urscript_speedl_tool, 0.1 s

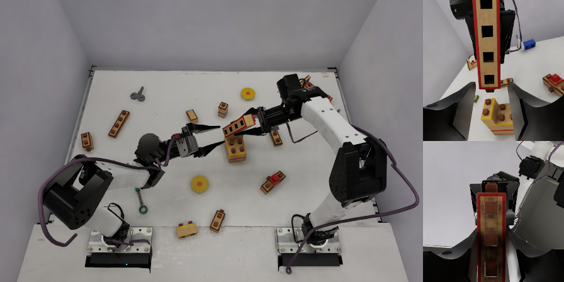R 85 697 442, -90 42 -12, 29 37 -88, 32. L 26 717 427, 95 -21 24, 31 39 -87, 45. Camera 965, 1 87 49, 100 -1 0

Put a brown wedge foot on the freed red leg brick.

speedl(in_tool([0.000, 0.000, 0.000, 0.00, 0.00, 0.00]), a=5) # right
rq_move(255) # right
speedl(in_tool([0.008, -0.002, 0.000, 0.00, 0.00, 0.00]), a=5) # left
rq_move(133) # left
